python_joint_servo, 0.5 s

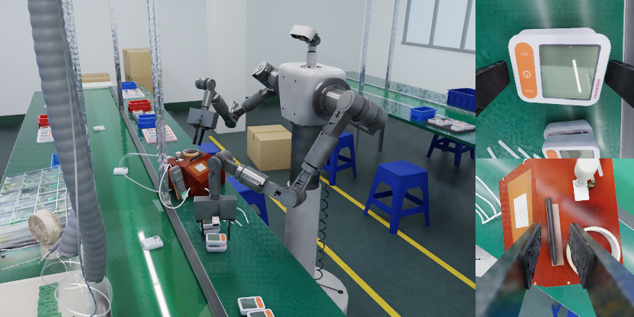R joints 128 -45 -87 -113 68 120 -7, 397 -452 241, 34 24 -91, 57 -82 0, 26. L joints -118 -95 137 -84 -18 107 -125, 500 196 50, 0 -1 -100, 96 -27 0, 94. Camera 952 1674 949, -33 -88 -34, -94 35 0
right.servo_j([2.231, -0.787, -1.519, -1.973, 1.193, 2.089, -0.122])
right.gripper.move(0.026)
left.servo_j([-2.061, -1.663, 2.392, -1.467, -0.317, 1.861, -2.179])
left.gripper.move(0.094)

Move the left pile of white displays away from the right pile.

left.servo_j([-2.043, -1.661, 2.390, -1.411, -0.299, 1.794, -2.155])
